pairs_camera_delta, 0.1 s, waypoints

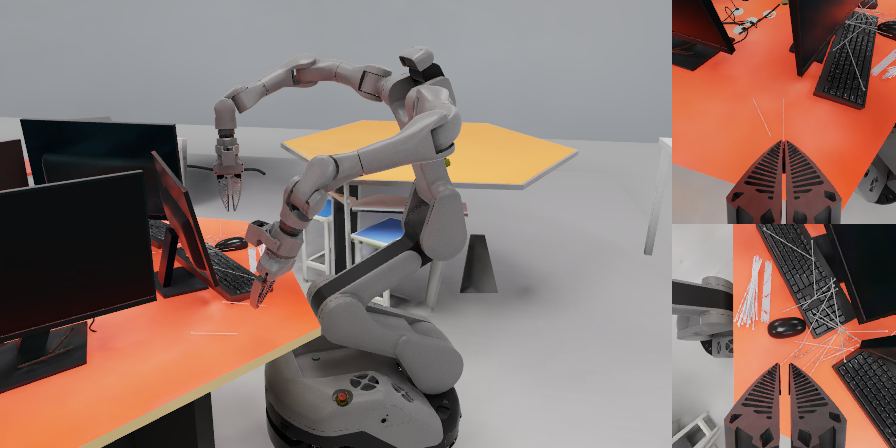R -362 -58 2203, 4 99 14, -98 7 -18, 15. L -201 198 1599, -39 78 49, 50 -27 82, 1. Base. Camera 814, 0 -94 -34

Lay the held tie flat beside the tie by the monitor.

R: position x=-27 y=-10 z=+45 grip=+2 | L: position x=-24 y=+14 z=-9 rotation rx=+1.5 ry=-10.7 rz=-1.1 grip=-1 | base forward=+0 left=+0 turn_left=+0.0
